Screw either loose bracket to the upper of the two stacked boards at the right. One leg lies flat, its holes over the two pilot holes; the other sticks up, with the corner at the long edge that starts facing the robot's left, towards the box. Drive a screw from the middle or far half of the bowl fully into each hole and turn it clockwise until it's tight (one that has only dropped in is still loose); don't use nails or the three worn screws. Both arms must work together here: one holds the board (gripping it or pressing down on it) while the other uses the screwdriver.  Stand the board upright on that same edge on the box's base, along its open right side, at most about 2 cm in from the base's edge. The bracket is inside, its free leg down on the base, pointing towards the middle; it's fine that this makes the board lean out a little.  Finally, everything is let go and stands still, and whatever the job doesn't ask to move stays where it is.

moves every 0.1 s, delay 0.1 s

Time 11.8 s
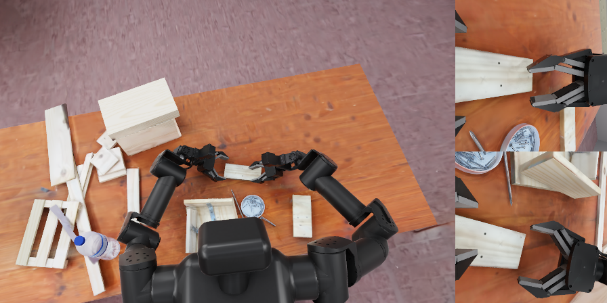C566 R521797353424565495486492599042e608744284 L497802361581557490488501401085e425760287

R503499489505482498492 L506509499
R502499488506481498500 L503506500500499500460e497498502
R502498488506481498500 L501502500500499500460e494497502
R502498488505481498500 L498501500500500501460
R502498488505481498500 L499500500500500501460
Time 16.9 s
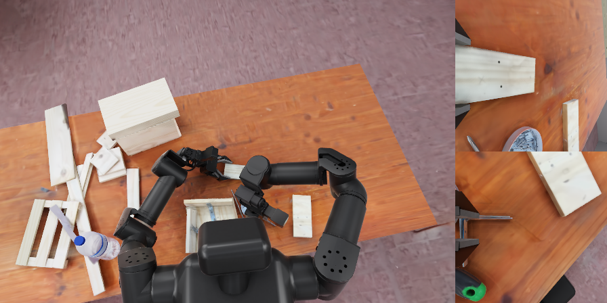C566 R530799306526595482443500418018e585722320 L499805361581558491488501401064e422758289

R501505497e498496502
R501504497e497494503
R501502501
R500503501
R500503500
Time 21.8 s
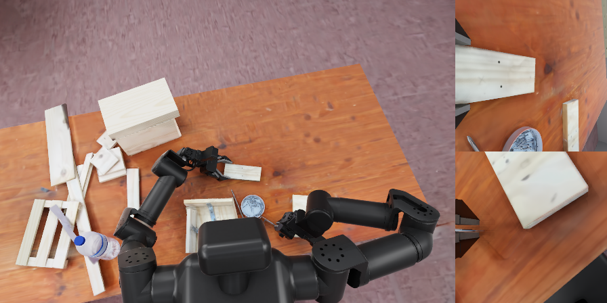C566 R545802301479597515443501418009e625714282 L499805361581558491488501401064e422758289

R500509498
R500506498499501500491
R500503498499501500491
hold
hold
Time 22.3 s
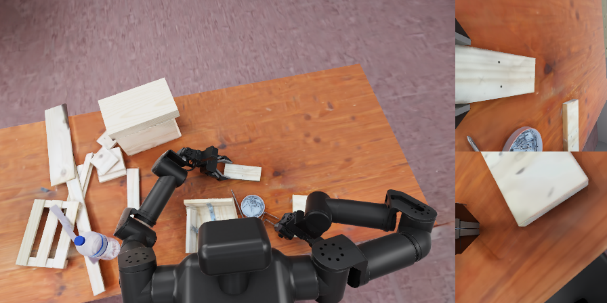C566 R545805301479597514443500418001e625715283 L499805361581558491488501401064e422758289

hold
hold
R501495500
R501488500
R500484501
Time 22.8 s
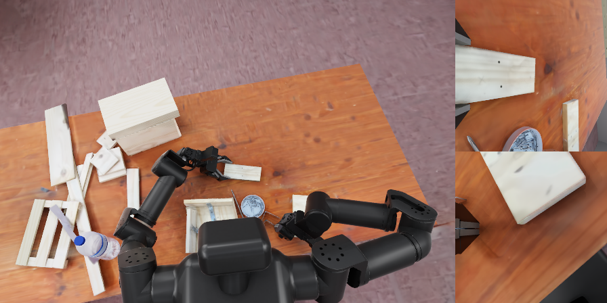C566 R545804300480597513443499418001e625715283 L499805361581558491488501401064e422758289

R500483503
R500489503
R500495504
R500498502
hold
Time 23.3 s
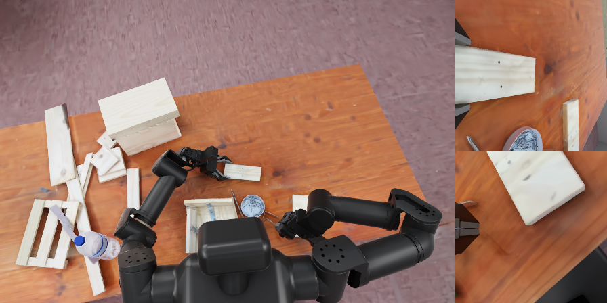C566 R545799301480597514443500418001e626713282 L499805361581558491488501401064e422758289

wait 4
R497497502495505502499
R494493503489511504499
R492491509488515505499
R491491510488515505499
R491492510487514505499
R491492511487514505499
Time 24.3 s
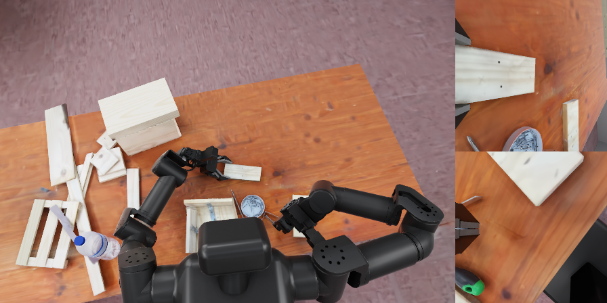C566 R542795302473596499428479433001e625712284 L499805361581558491488501401064e422758289

R490493512488515505499
R489493512487515505499
R489494511487514505499
R489494513487514505499
R489494512487515505499
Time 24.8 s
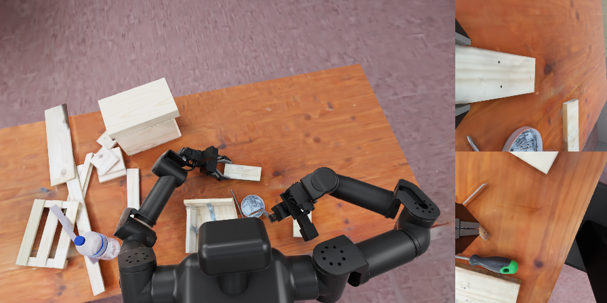C566 R536791306462591484418459461001e624712287 L499805361581558491488501401064e422758289

R488495513487515505499
R488496512486514505499
R488497513486514504499
R489497514487515504499
R489498513487515504499
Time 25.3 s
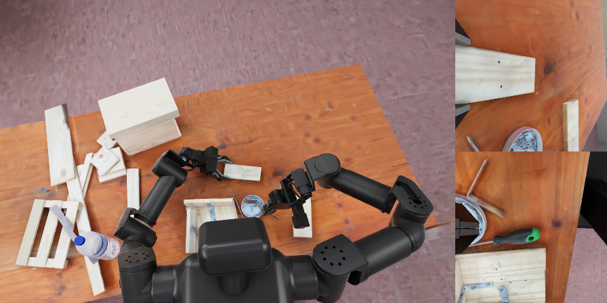C566 R530787313448582474416445495001e622714290 L499805361581558491488501401064e422758289

R489498513486514505499
R488499512486514505499
R489500514486515505499e495512501
R489500513486514505499e495513501
R489501515486514504499
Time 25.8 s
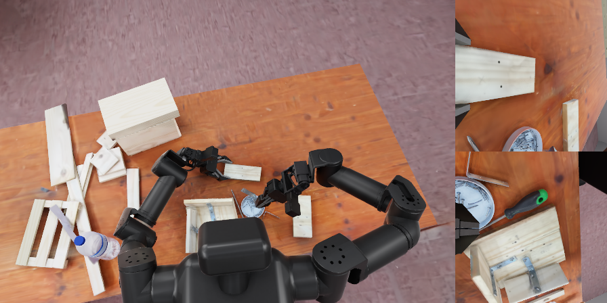C566 R524784320434569471425440529001e620717292 L499805361581558491488501401064e422758289

R489500515486514504499
R489501515486514504499
R490503514486514505499
R490503514486514505499
R491504515486515504499
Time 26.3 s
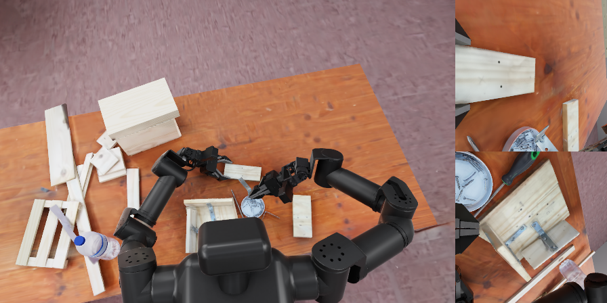C566 R518783328420555474442445560001e618722293 L499805361581558491488501401064e422758289

R491504515486514504499
R492504514486514505499
R492505514486514505499
R493506514485514504499
R493506514485514504499
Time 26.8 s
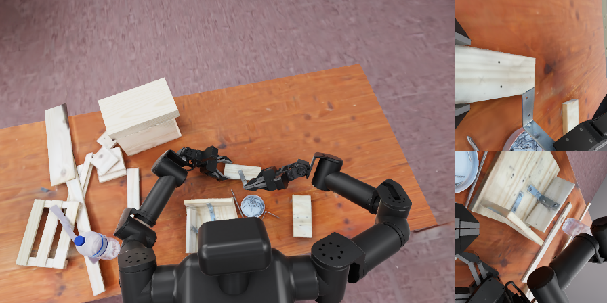C566 R514783337410541485466458584001e616725293 L499805361581558491488501401064e422758289

R494506514486514504499
R494507514486514505499
R495507513486514505499e497512494
R497507507491508502499
R498505506493507502499
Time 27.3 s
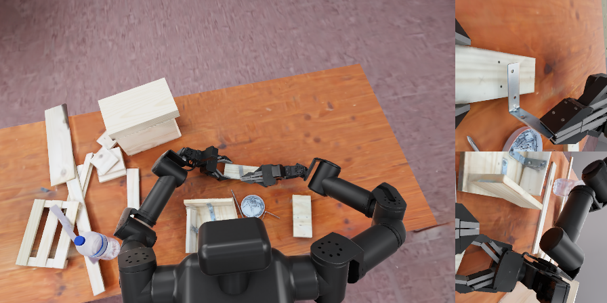C566 R511784345405531498491478597001e615729292 L499805361581558491488501401064e422758289

R497503508492508503499
R498505507491508503499
R498504504495505502499
R499505504496505501499
R499504505494506501499
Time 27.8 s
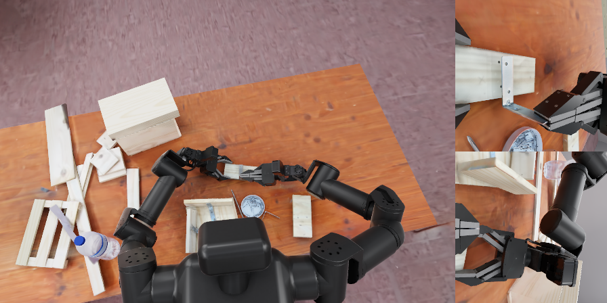C566 R510785349404527506503489599001e614731291 L499805361581558491488501401064e422758289

R499504505493506502499
R498504505494506502499
R499505504495505501499
R499503501497503501499
hold
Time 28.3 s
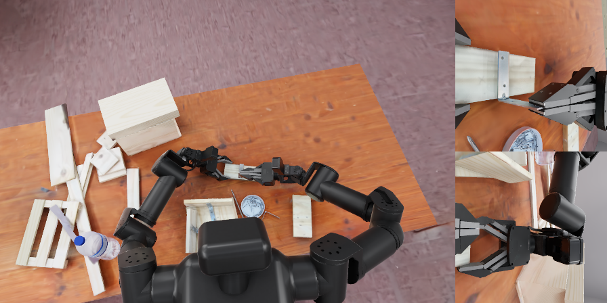C566 R510786351404525513513499599001e614732290 L499805361581558491488501401064e422758289

hold
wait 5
R502502499
R503504499500499500499
R503505499
R503505499
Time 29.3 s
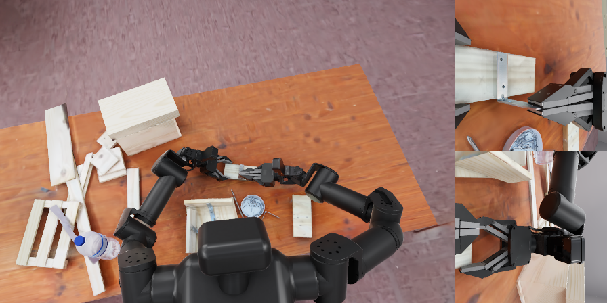C566 R510787351404524513513499599001e614732290 L499805361581558491488501401064e422758289

R504506497500498499499
R503506498
R501504499
R500503499
R501504499
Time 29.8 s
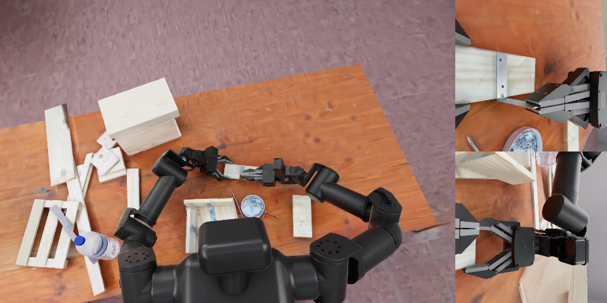C566 R511789351404525512512499599001e613733290 L499805361581558491488501401064e422758289

R501505498
R501504498
R501503498
R501502499
R501502499
hold
